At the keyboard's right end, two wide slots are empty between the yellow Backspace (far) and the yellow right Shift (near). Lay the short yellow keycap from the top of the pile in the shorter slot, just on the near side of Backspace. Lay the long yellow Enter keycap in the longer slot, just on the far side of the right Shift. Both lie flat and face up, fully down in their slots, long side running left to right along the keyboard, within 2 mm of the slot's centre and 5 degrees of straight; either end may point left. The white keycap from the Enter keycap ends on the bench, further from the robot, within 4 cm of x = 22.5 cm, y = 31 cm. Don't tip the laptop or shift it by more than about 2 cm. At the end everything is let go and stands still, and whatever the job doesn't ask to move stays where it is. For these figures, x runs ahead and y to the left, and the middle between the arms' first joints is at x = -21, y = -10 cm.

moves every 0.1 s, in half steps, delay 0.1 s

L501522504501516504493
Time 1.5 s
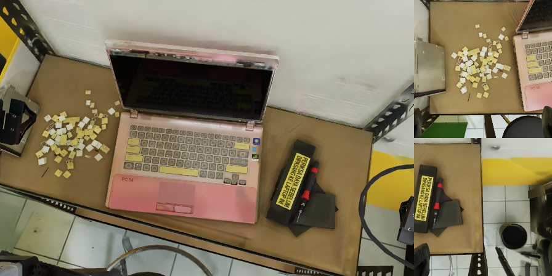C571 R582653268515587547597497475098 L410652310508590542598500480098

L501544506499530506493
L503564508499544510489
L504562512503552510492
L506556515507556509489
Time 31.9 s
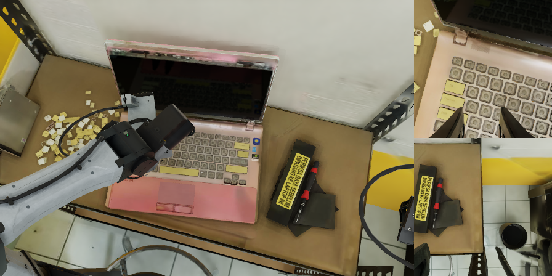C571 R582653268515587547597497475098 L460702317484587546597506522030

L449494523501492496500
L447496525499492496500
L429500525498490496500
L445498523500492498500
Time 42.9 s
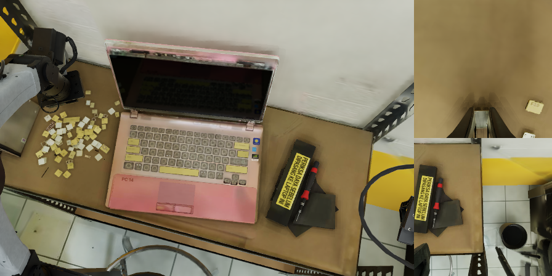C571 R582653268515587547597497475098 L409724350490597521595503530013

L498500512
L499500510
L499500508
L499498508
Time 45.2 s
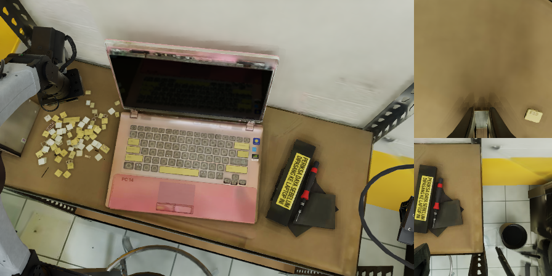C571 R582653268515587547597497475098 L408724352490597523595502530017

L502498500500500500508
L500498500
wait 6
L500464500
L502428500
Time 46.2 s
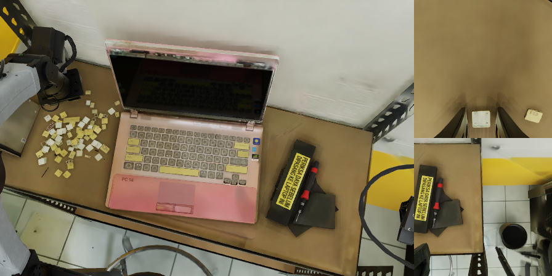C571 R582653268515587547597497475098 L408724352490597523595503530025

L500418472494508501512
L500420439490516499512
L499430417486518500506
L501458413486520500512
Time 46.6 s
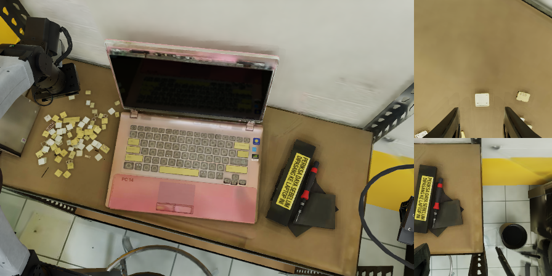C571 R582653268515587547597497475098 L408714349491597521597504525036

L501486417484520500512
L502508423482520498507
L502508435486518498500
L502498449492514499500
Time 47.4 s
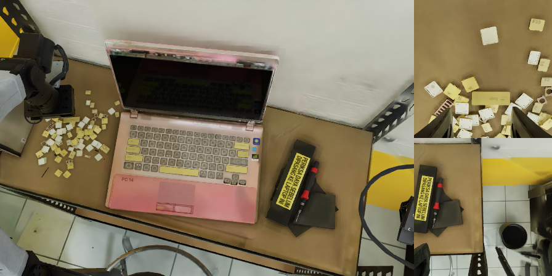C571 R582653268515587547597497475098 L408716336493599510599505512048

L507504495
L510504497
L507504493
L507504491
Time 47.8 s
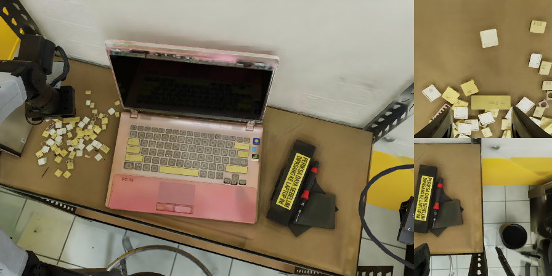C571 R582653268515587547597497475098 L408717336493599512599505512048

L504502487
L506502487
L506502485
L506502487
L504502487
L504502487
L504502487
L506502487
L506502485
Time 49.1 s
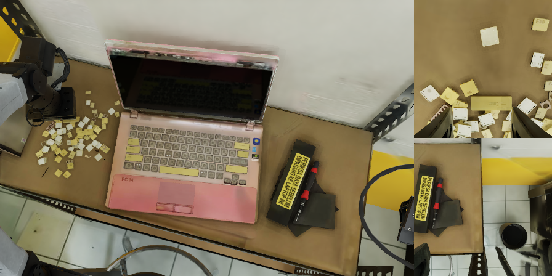C571 R582653268515587547597497475098 L408718336493599512599505512048

L505496493
L505496493
L505496493
L505494493
L506492497
L504490499
L502490500
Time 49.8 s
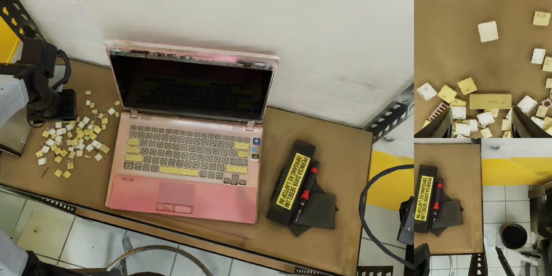C571 R582653268515587547597497475098 L408719335493599511599505512048

L502490500
L502490500
L502488502
L504500503
L507510505
L507516507
L507520507
L505518505500500498500
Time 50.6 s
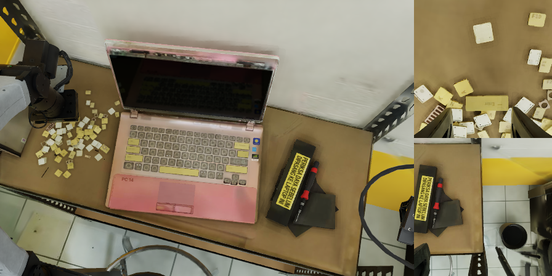C571 R582653268515587547597497475098 L409719335494599512599505511048

L502524504
L502530502
L502536500
L502538500494498499500
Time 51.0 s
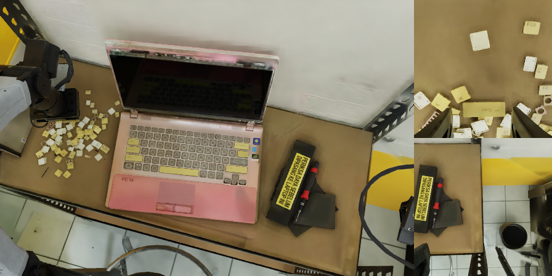C571 R582653268515587547597497475098 L410720337494599514599504511048

L502532498494498499500
L502526498
L502520498
L501520496
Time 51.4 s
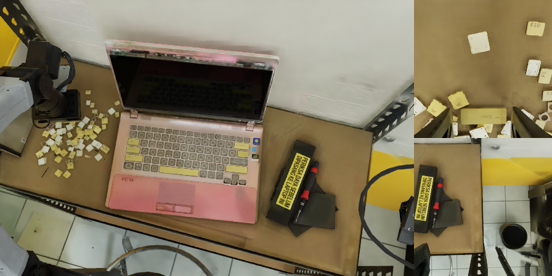C571 R582653268515587547597497475098 L410722337494599514599504511048

L501520496
L501520496
L501520496
L501520496
L501520496
L501518496
L502512498
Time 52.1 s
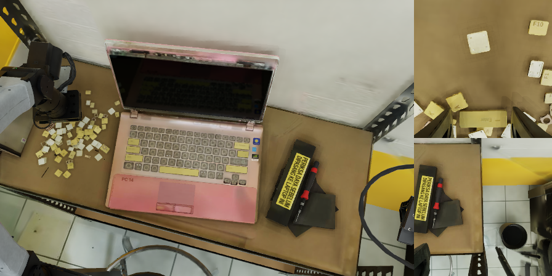C571 R582653268515587547597497475098 L410723337494599513599504511048

L500504500
hold
hold
L500500500500500500495
L500500500500502500495
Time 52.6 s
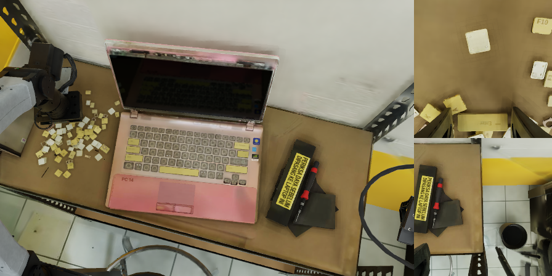C571 R582653268515587547597497475098 L410724336495599512599504512047

L500500500500500500492
L500500500500500502492
L500500498500500502492
L500500498500502502493
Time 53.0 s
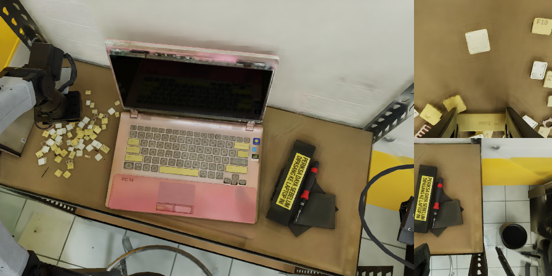C571 R582653268515587547597497475098 L410724337495599512599504512039

L500500498500502500495
L500500498500502500495
L500500498500502502506
hold
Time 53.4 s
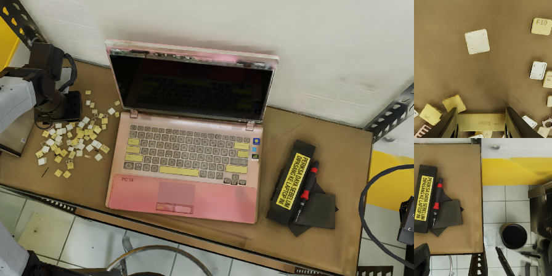C571 R582653268515587547597497475098 L410724337495599512599504512039

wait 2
L498466500
L498430502
L510390497
L519354493506502499500
L536372467510502499500
L545404442512502500500
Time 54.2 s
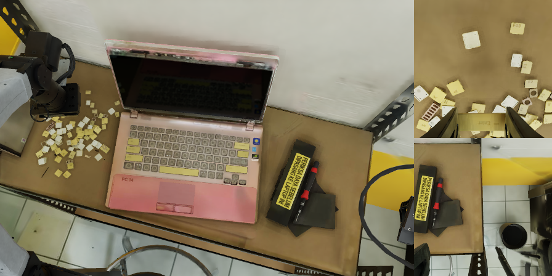C571 R582653268515587547597497475098 L413713337495599513599504510039

L551442425508500501500
L555468428508500501500
L559478444510498501500
L563476456516496502500
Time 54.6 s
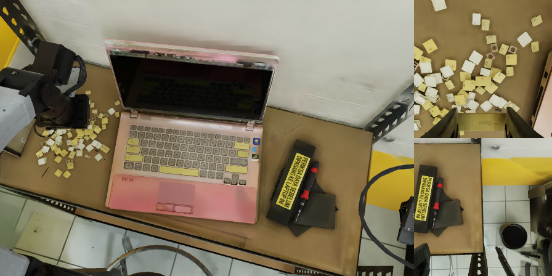C571 R582653268515587547597497475098 L424705324496599515600503505039

L569474473522496501500
L572472483524494499500
L574472492526494499500
L545474502520492499500
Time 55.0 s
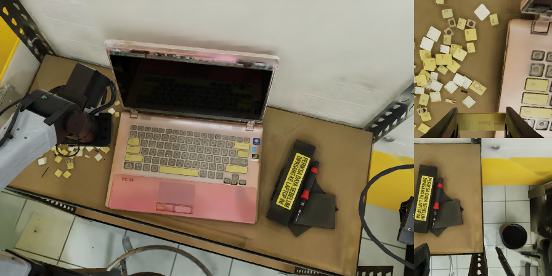C571 R582653268515587547597497475098 L438705317496598521600503502039

L547474504522492499500
L553472505522492499500
L571472503524494499500
L553476505520496497500
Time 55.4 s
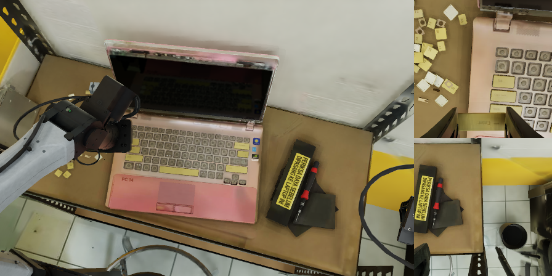C571 R582653268515587547597497475098 L446705316496596527600504501039

L554476515520494497500
L559476521520492499500
L577478520522494499500
L563478516520496497500
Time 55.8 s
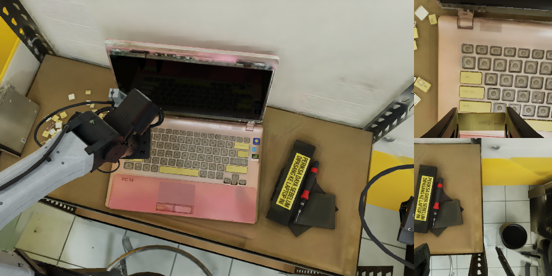C571 R582653268515587547597497475098 L459704314497594533600503499039

L559476519520494497500
L563474520522494497500
L579474522524496499500
L563478516520498497500
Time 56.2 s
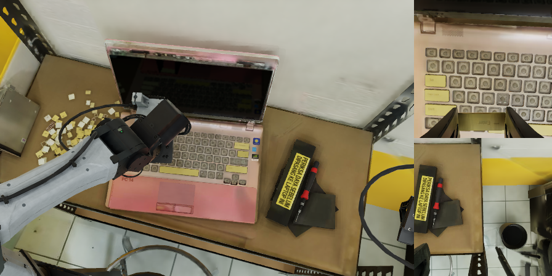C571 R582653268515587547597497475098 L470704313498592539600503498039

L559478519520496497500
L563476520520494497500
L581474522524496499500
L562476514518498500500
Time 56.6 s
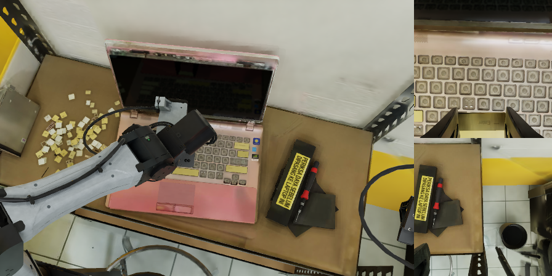C571 R582653268515587547597497475098 L481704313499589545600502497039

L558478513518496500500
L560478514520496499500
L575478517522496499500
L583488505520498499500
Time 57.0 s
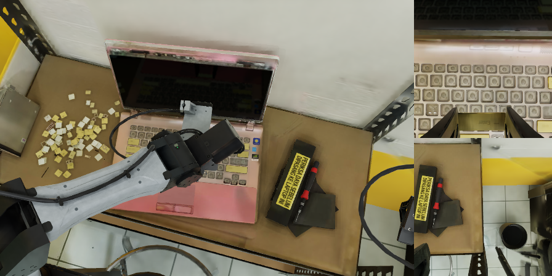C571 R582653268515587547597497475098 L493703313501586551600502495039

L579494502518498502500
L559496504516496502500
L541504505514494502500
L527506503512494502500
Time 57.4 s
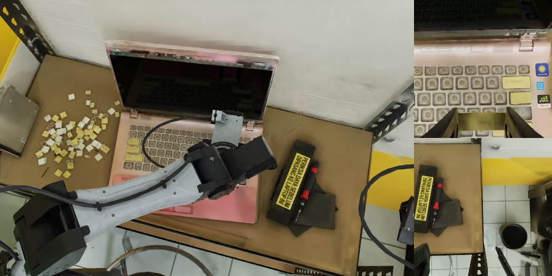C571 R582653268515587547597497475098 L505706311503584555600502492039

L521506503510494501500
L521504505510494501500
L515494510510494499500
L513492510510494499500
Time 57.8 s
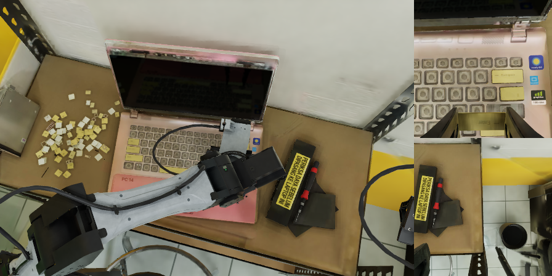C571 R582653268515587547597497475098 L508710309501583556600504493039

L511492511508494499500
L513494508508496497500
L513498506508496499500
L511500507508496499500
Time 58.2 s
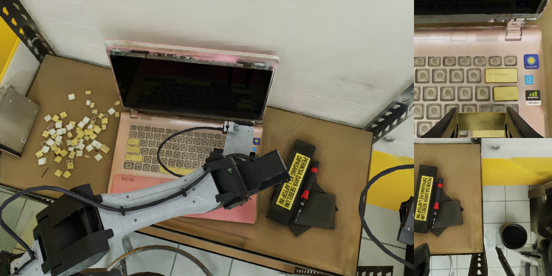C571 R582653268515587547597497475098 L510711308501583556600503494039

L511502507508496499500
L509496509508496499500
L508490513508496499500
L506486513508496499500
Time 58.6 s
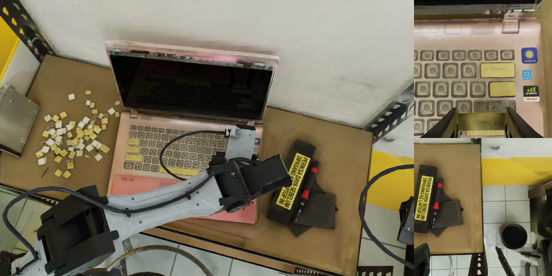C571 R582653268515587547597497475098 L510713307501583556600503494039

L504486516508496499500
L504486514508496499500
L504486514508496499500
L504486516508496499500
L504486516508498499500
L504484514508498499500
L504486514508498499500
L502486514508498501500
L502486514508498501500
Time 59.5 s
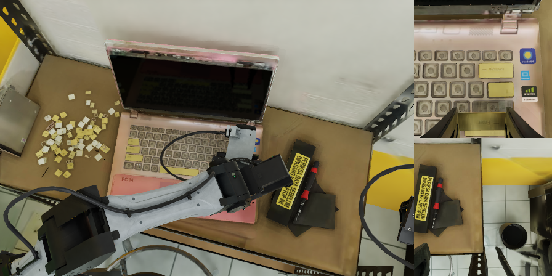C571 R582653268515587547597497475098 L511713307501583556600502494039

L502486514508498501500
L502486514508498501500
L502486514508498501500
L502488512506498501500
L501492508
L499496504
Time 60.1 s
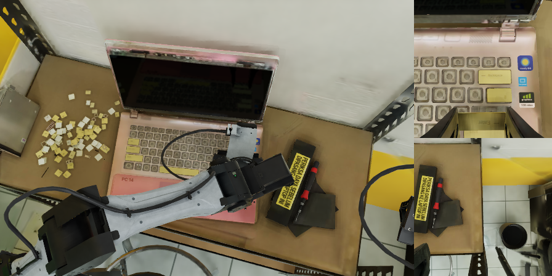C571 R582653268515587547597497475098 L511711309501581558600502495039

hold
hold
hold
hold
hold
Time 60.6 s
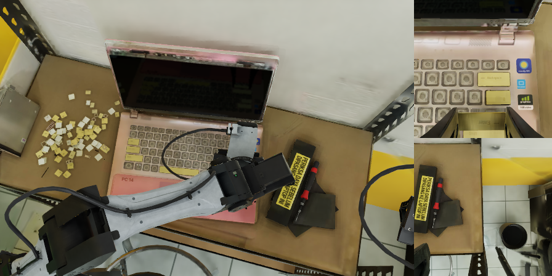C571 R582653268515587547597497475098 L512711309501581559600502495039

hold
hold
hold
hold
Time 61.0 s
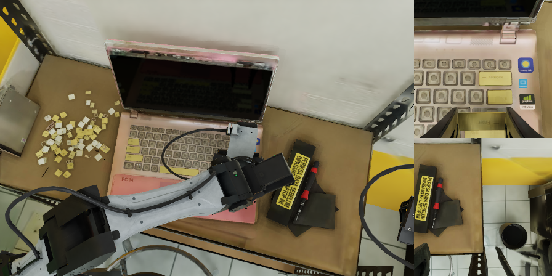C571 R582653268515587547597497475098 L511711309500581559600503495039

L504512499
L508520499
L508522499502500498500
L512520498
L514516496
L511520494
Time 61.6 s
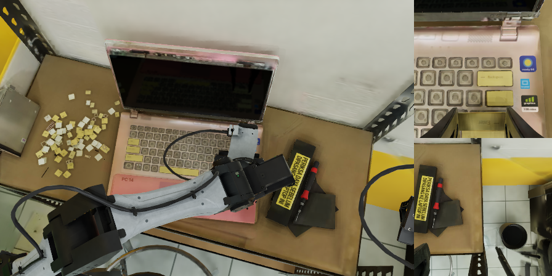C571 R582653268515587547597497475098 L512714309500581559600503495039

L507524493
L505526493
L503526496
L501522496
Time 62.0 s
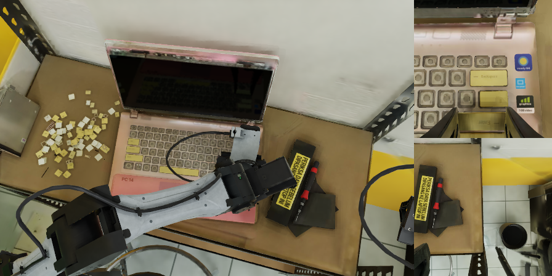C571 R582653268515587547597497475098 L513716309501580559600503495039

L499518494
L497514492
L497512492
L497514492
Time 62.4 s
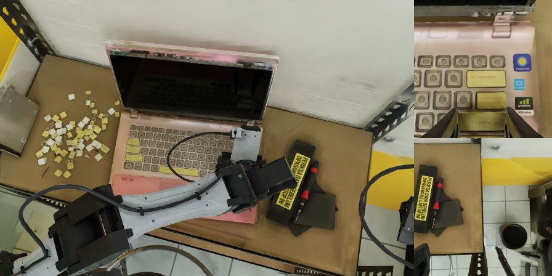C571 R582653268515587547597497475098 L514717309501580560600503495039

L495512495
L495512493
L495514493
L495512493
L497510494
L497510494
L497510494
L497510494
L497510494
L497508494
L499506494
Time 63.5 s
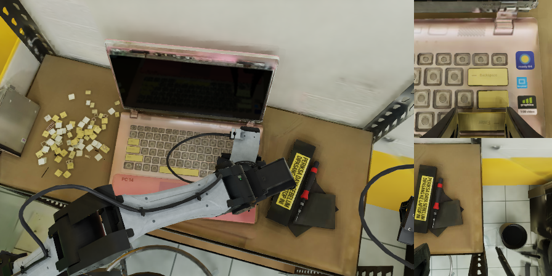C571 R582653268515587547597497475098 L513718309501581559600503495039

hold
hold
hold
hold
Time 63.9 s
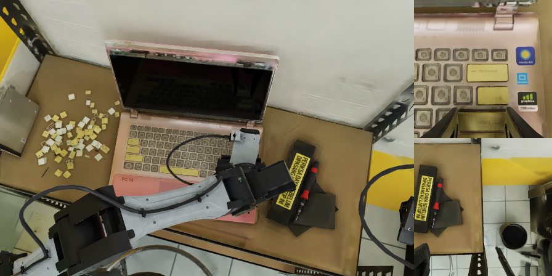C571 R582653268515587547597497475098 L513719308501580559600503495039

hold
L500500500
L502502500
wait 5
L504502499
L504500499
L504500499
L504500499
L504500499
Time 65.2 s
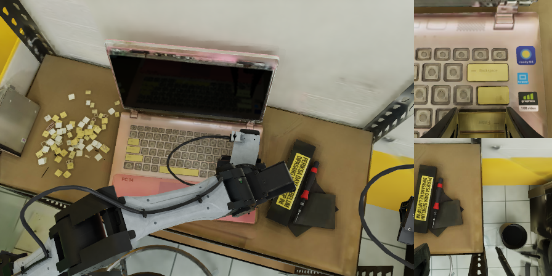C571 R582653268515587547597497475098 L513719308500580560600503495039

L504500499
L504500499
hold
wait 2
L504500499
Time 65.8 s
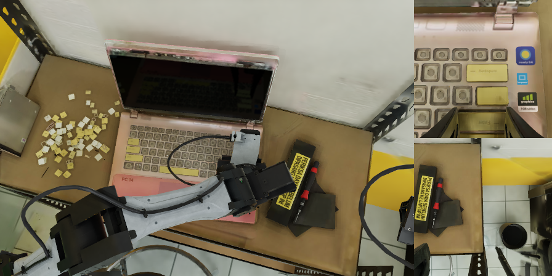C571 R582653268515587547597497475098 L514719308500580560600503495039

L506500499
L504500499
hold
hold
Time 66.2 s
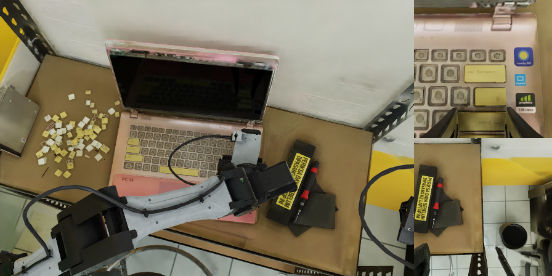C571 R582653268515587547597497475098 L514719308500580560600503495039

hold
L502500498500502500515
L502500498500502500515
L502500498500502500510
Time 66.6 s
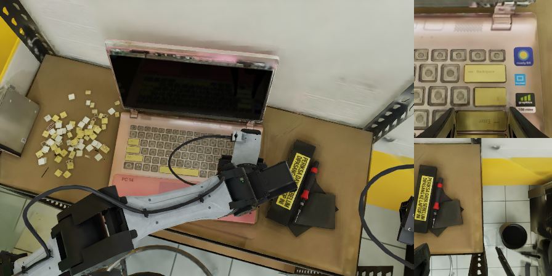C571 R582653268515587547597497475098 L514719308500580560600503495052

hold
hold
hold
hold
hold
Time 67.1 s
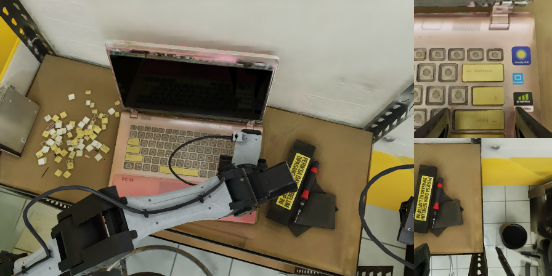C571 R582653268515587547597497475098 L515719308501580560600502495053

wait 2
L498466500
L498430500
L494402485
L492380473
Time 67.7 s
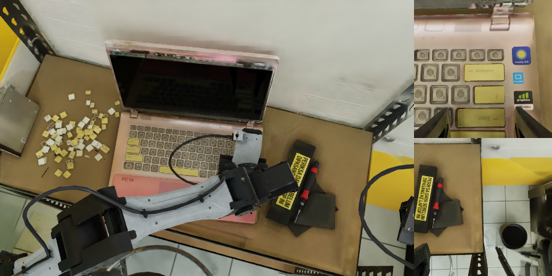C571 R582653268515587547597497475098 L514717308500581559600504495053

L484392458
L482400454
L484422470503496494500
L485442490503494494500
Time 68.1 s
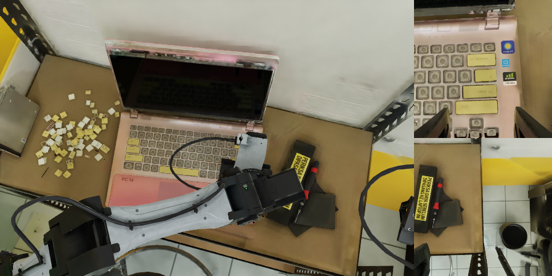C571 R582653268515587547597497475098 L514706300501581558599505491053

L486456504505492495500
L489458506505492495500
L491458507505494493500
L493456509505494493500
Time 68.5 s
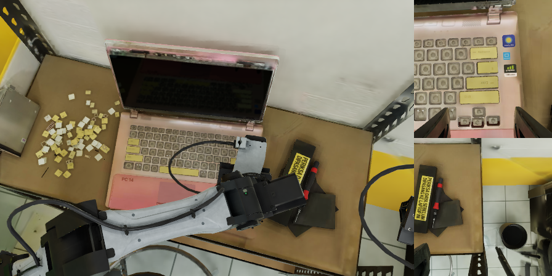C571 R582653268515587547597497475098 L513706299499582558599506492053

L495458511507494493500
L495456511507494493500
L495456511507494491500
L495456511507494493500
L495456511507494493500
L495456511507494493500
L495456511507494491500
L495456511507494491500
L497458508505496493500
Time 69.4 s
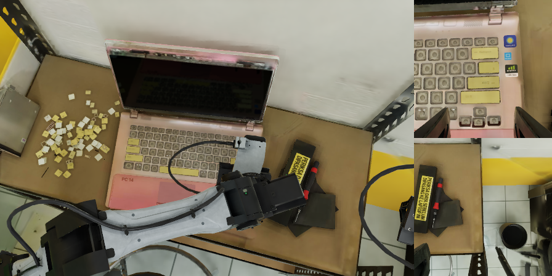C571 R582653268515587547597497475098 L513705300499581558600506493053

L495460509505496493500
L497460508505496493500
L495464509505496493500
L495464509505496493500
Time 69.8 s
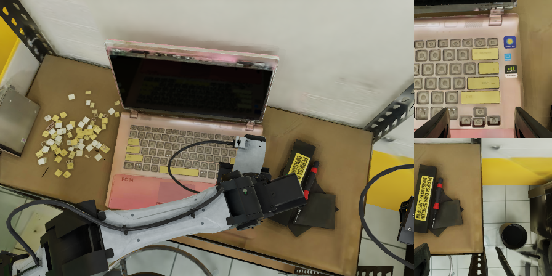C571 R582653268515587547597497475098 L513705300499581558600506493053

L497464508505496493500
L495464509505496493500
L495464509505496493500
L495464509505496493500
L497464508505496493500
L497464506505496493500
L497466506505498493500
L497472506503498496500
L497474506503498496500
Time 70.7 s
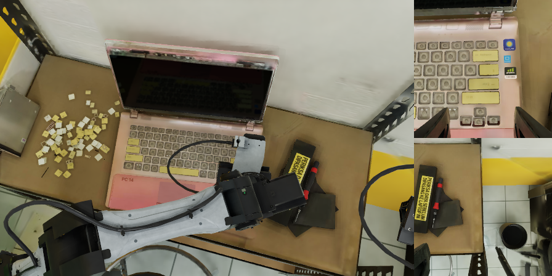C571 R582653268515587547597497475098 L513703300500581559600505494053

L499478506
L499478504
L499478504
L499478504
L497478506
L497478506
L499480504
L499482504
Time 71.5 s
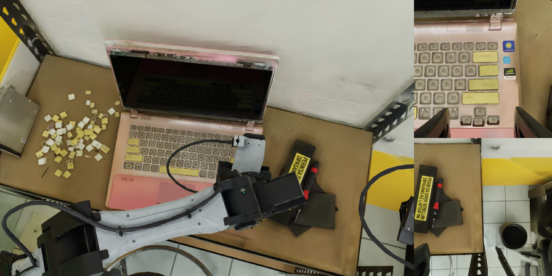C571 R582653268515587547597497475098 L513702300500581559600504494053

L499484504
L499484504
L499484504
L499486504
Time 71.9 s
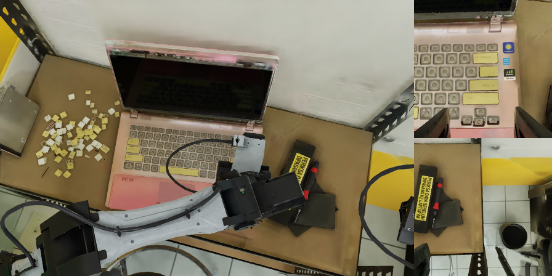C571 R582653268515587547597497475098 L513702300500581559600504494053

done
